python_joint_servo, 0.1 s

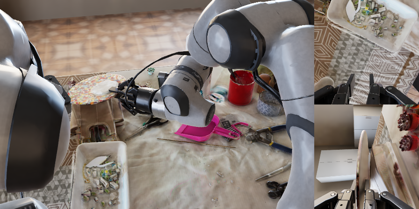R joints 16 40 3 -111 144 126 -74, 685 45 101, 66 73 -18, -14 -11 -98, 16. L joints 25 -28 -33 -157 -20 131 75, 366 257 182, 0 0 -100, -93 -37 0, 30. Camera -349 82 887, 76 -13 -63, -17 -99 0
right.servo_j([0.286, 0.702, 0.055, -1.934, 2.519, 2.192, -1.296])
right.gripper.move(0.016)
left.servo_j([0.429, -0.493, -0.573, -2.747, -0.343, 2.290, 1.315])
left.gripper.move(0.030)

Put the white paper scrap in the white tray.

right.servo_j([0.301, 0.727, 0.048, -1.896, 2.534, 2.224, -1.323])
right.gripper.move(0.000)
left.servo_j([0.432, -0.487, -0.575, -2.741, -0.340, 2.293, 1.312])
